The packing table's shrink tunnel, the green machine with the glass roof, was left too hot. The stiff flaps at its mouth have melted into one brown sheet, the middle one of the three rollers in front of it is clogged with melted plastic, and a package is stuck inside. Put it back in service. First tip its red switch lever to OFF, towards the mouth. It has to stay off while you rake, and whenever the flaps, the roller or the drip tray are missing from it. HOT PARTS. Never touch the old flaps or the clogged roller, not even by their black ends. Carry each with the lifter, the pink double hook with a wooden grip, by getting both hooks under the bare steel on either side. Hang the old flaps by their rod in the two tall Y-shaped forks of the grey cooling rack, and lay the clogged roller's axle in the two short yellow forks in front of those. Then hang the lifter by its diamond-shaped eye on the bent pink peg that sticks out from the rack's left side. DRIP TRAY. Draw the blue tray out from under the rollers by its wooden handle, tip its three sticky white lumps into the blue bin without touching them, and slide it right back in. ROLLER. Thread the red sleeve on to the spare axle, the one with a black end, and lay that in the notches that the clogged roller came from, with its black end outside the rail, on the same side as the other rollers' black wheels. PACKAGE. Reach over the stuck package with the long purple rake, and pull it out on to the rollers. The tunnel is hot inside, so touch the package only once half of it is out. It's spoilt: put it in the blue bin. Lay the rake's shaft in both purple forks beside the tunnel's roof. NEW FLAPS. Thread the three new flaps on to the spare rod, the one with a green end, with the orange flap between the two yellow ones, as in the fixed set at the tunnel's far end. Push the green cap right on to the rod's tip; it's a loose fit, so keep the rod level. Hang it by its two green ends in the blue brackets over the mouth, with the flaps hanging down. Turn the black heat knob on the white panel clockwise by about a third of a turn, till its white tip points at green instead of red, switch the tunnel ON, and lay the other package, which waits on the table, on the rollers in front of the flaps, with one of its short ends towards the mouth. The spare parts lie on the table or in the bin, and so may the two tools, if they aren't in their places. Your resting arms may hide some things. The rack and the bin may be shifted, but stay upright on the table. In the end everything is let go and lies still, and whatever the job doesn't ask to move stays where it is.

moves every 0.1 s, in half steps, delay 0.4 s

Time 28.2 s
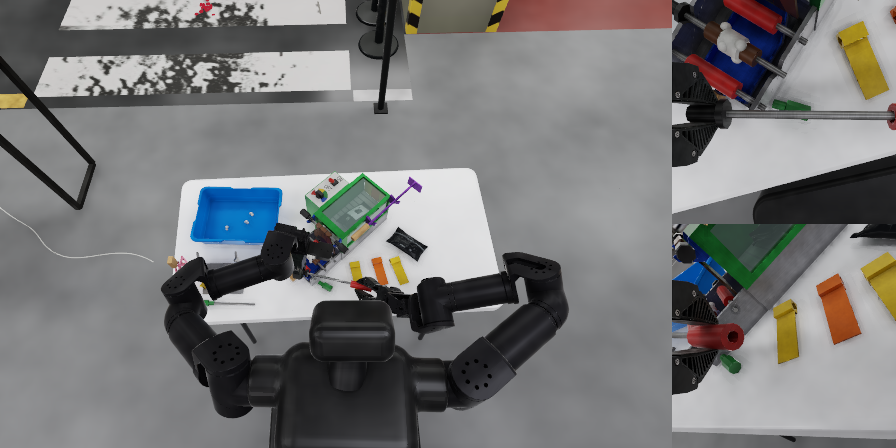C562 R517814357448567553479550416024e618720321 L468817371498600501475500403017e403748324

R446500514
R443500513
R446500514
R446500514
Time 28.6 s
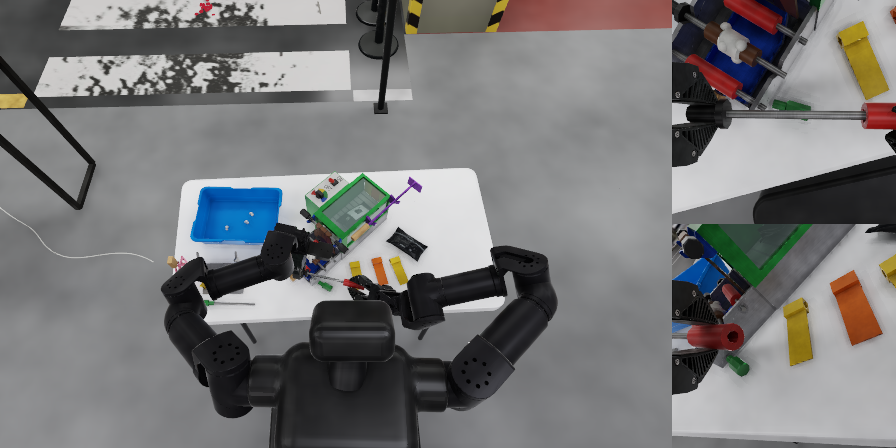C562 R511814359448567553479550416024e614722325 L468817371498600501475500403017e403748324

R446502514
R446502514e452524520
R455500511e461522515
R465500508
